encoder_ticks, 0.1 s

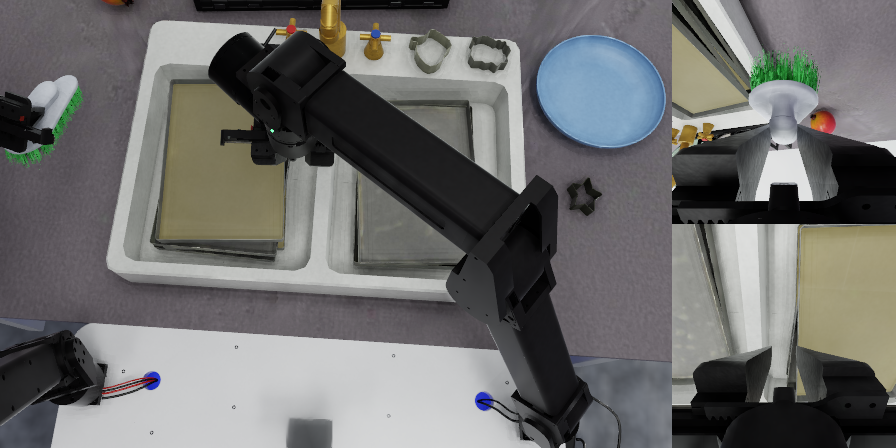R joints 49 126 122 -76 9 48, 306 41 122, 18 4 -98, -6 100 3, 25. L joints 22 70 71 -60 22 31, 298 353 211, 56 -17 -81, 28 96 -1, 23. Camera -14 -32 816, 31 2 -95, 7 -100 1
2604,3480,3432,1180,2148,2598,25,2296,2845,2851,1370,2298,2403,23

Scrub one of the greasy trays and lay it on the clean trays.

2604,3576,3541,1132,2164,2582,24,2302,2850,2881,1298,2317,2458,0
